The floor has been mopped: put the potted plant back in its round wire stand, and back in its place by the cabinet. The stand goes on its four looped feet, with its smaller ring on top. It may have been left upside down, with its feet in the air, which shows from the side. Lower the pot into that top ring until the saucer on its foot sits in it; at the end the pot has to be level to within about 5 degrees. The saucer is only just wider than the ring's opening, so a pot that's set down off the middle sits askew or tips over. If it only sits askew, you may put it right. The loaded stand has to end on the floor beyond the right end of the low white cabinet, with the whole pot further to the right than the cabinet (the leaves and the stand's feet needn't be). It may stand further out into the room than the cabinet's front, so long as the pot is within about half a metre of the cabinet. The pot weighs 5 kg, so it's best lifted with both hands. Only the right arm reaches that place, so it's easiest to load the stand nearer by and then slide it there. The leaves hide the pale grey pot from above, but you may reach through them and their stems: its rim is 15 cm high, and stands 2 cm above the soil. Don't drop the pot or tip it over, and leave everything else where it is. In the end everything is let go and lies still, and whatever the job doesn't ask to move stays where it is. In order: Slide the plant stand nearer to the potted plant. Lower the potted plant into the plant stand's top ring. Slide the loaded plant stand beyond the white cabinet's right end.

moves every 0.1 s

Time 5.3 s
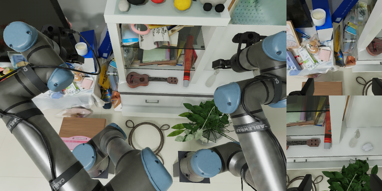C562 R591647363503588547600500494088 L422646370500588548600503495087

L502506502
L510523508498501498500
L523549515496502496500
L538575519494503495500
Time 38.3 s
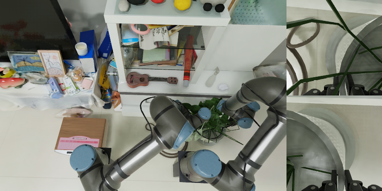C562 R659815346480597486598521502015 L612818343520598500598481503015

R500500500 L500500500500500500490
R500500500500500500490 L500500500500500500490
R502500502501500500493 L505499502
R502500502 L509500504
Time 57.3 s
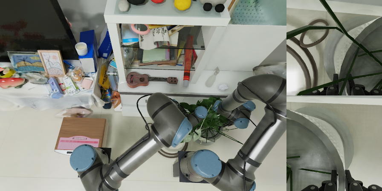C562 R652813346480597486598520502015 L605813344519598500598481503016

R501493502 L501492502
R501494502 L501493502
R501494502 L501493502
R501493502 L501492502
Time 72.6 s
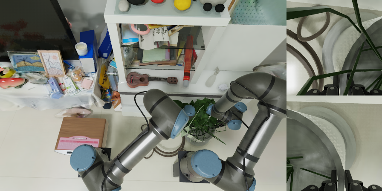C562 R641822347476596486597525502016 L594822346524597493597476503015

R502495501 L503494501
R502495500 L502494500
R502495500 L502494500
R501495500 L502493500
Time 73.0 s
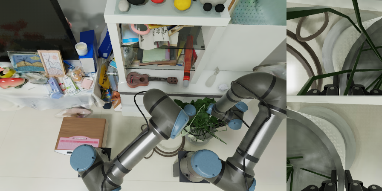C562 R642820347476596486597525502016 L594820346524597493597476503015

R501494500 L502493500
R502494499 L503492499
R502494499 L502492499
R501494499 L502492499
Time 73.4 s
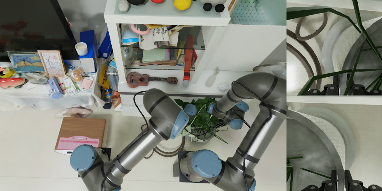C562 R642819347476596486597525502015 L595819346524597493597476503015

R500493500 L501492500
R500493500 L501493500
R500494500 L501493500
R500494500 L501494500
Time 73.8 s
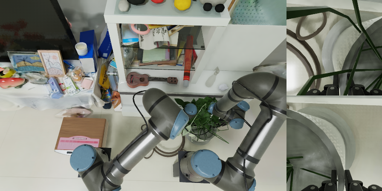C562 R642817347476596486597525502015 L595817346524597493597476503015

R500496500 L501495500
R500498500 L501497500
R500499500 L500498500
L500498500
L500498500
L501498500
L501498500
L501498500
L501498500
L501498500
L501498500
L501498500
L501498500
R500499500 L501497500
R500498500 L501497500
R500497500 L501495500
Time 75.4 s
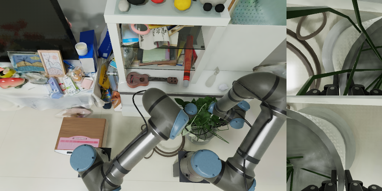C562 R642816347476596486597525502015 L595816346524597493597476503015

R500496500 L501495500
R500495500 L500494500
R500495500 L501494500
R499494499 L500492500
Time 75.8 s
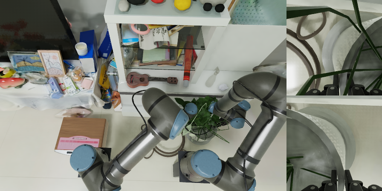C562 R642814347476596486597525502015 L595815346524597493597476503015

R499494500 L501492500
R499493500 L500491500
R500493500 L501492500
R500493500 L501492500
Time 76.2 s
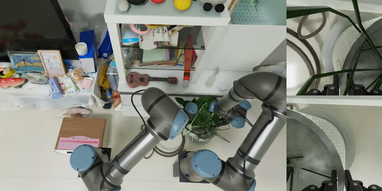C562 R642812347476596486597525503015 L595812346524597493597476503015

R500493500 L501492500
R499493500 L500492500
R499493500 L500491500
R499493500 L501492500
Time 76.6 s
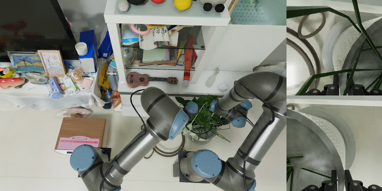C562 R642810347476596486597525503015 L595810346524597493597476503015

R499494500 L501492500
R499493500 L500492500
R499494500 L500491500
R499493500 L500491500
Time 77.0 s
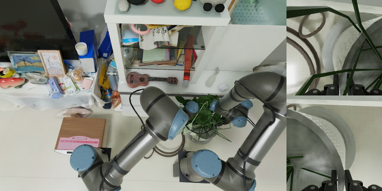C562 R642808347476596486597525503015 L595808346524597493597476503015

R499493500 L500492500
R499493500 L500492500
R499493500 L500492500
R498494500 L500492500
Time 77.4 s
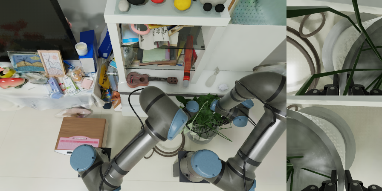C562 R642806347476596486597525503015 L595806345524597493597476503015

R498493500 L499491500
R498493500 L499492500
R498493500 L499491500
R498494500 L499492500
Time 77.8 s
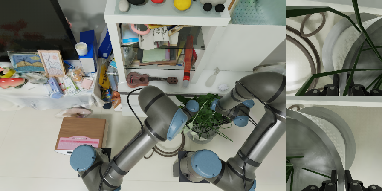C562 R642803347476596486597525503015 L594804345524597493597476503015

R497494499 L498492499
R497493500 L498492500
R497493500 L498492500
R496493500 L498492500
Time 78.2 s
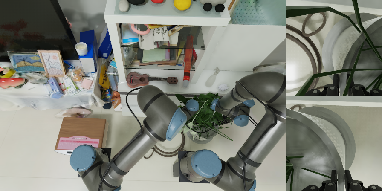C562 R641801346476596486597525503015 L593801345524597493597476503015

R496494499 L497493499
R495494499 L497492499
R495494500 L497493499
R495494500 L496492500
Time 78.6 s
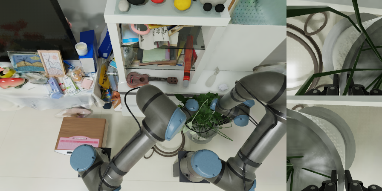C562 R639799346476596486597525503015 L592799345524597493597476504015

R494494500 L496493499
R494495499 L495493499
R494495499 L495494499
R494496499 L496495499
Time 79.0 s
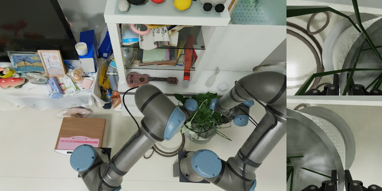C562 R637798346476596486597525503015 L590798344524597493597476503015

R496497500 L497496500
R497498500 L498497500
R497499500 L498497500
R497499500 L499497500
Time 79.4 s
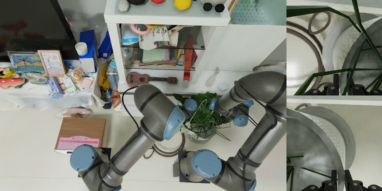C562 R636797345476596486597525503015 L589797344524597493597476503015

R497499500 L498497500
R498499501 L499497500
R498499500 L499497500
R498499501 L499497500
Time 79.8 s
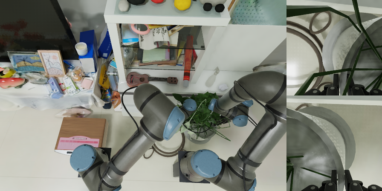C562 R636797345476596486597525503015 L588797344524597493597476503015

R497498500 L499497500
R497498500 L499497500
R498499500 L500498500
L500498500
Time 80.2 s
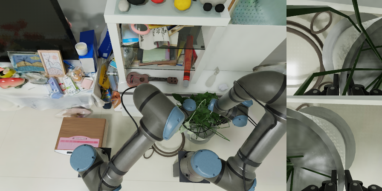C562 R635797345476596486597525503015 L588797344524597493597476504015

L501498500
L501498500
L501498500
L501498500
L501498500
L501498500
L501498500
L501498500
L501498500
L501498500
L501498500
R498500500 L500498500
R498500500 L499498499
R496499500 L497498499
R495499500 L496497499
R494499499 L495498499
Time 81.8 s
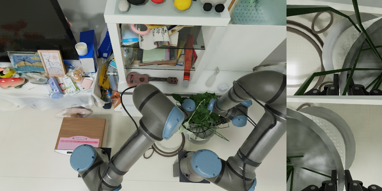C562 R634797345476596486597525503015 L586797344524597493597476504015

R493500499 L494498499
R492500499 L493498498
R491499499 L492498498
R492499499 L493498498
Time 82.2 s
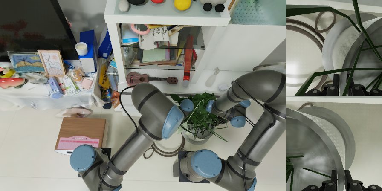C562 R631797344476596486597525503015 L584797343524597493597476503015

R492499499 L493498499
R491500499 L492498498
R490499499 L492498498
R491499499 L492498498
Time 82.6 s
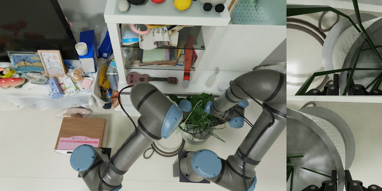C562 R628797343476596486597525503015 L580797342524597493597476504015

R491499499 L492498499
R491500499 L492498498
R491500499 L492499498
R491499499 L492498498
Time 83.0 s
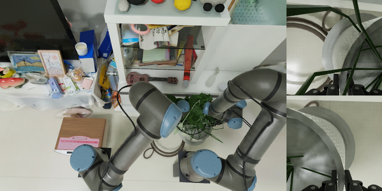C562 R625797343476596486597525503015 L577797342524597493597476503015

R491499499 L492498498
R491499499 L492498498
R491500499 L492499498
R491500499 L492499498
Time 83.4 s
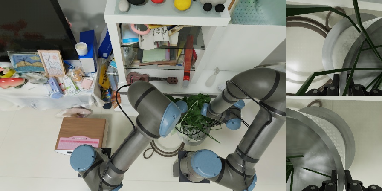C562 R622797342476596486597525503015 L574797341524597493597476503015

R491499499 L492499498
R491499499 L492498498
R490499499 L492498498
R490500500 L491498498
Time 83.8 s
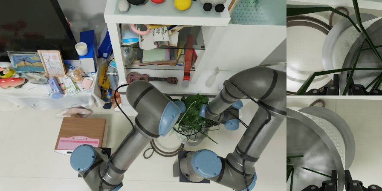C562 R619797341476596486597525503015 L571797340524597493597476504015

R491500499 L492499498
R491500499 L492499498
R491500499 L492499498
R490500499 L491499498
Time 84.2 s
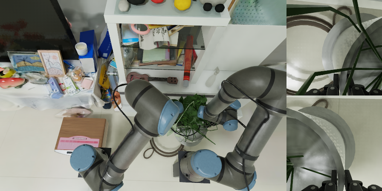C562 R616797341476596486597524503015 L568797340524597493597476503015

R490500499 L492499498
R491500498 L492499497
R491500499 L492499497
R491500498 L492499497
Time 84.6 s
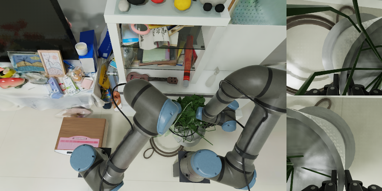C562 R612797340476596486597524503015 L565797339524597493597476504015

R491500499 L492499498
R493500499 L494499498
R494500500 L495499498
R494500499 L496499498
